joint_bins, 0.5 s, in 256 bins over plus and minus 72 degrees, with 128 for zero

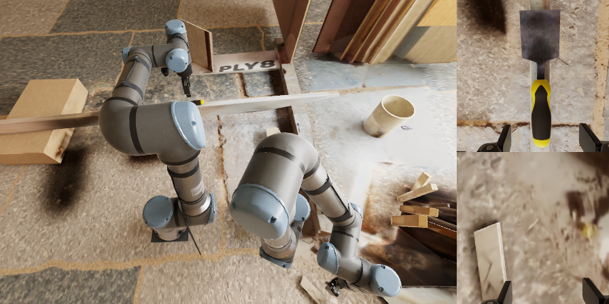R joints -208 -73 -152 -45 90 -156, -235 -413 102, 0 0 -100, 62 -79 0, 72. L joints -85 -102 -90 -78 90 -90, 583 169 309, 0 0 -100, 100 8 0, 69. Camera -198 2 1060, 49 -2 -87, -4 -100 0

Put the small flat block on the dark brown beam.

118 103 124 157 128 117 211 128 128 128 128 128 128 203
